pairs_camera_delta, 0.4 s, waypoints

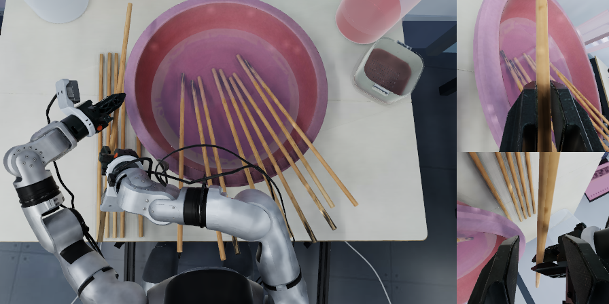R -227 -2 647, -46 -39 80, -83 -13 -54, 36. L -230 -116 680, 57 -61 55, 69 -2 -73, 10. Camera 859, 7 -21 -97

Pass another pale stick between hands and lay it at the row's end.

R: position x=+82 y=+5 z=-6 rotation rx=-3.6 ry=+9.8 rz=-13.6 grip=+1 | L: position x=-22 y=-1 z=+29 rotation rx=-2.6 ry=-13.1 rz=-2.1 grip=-9
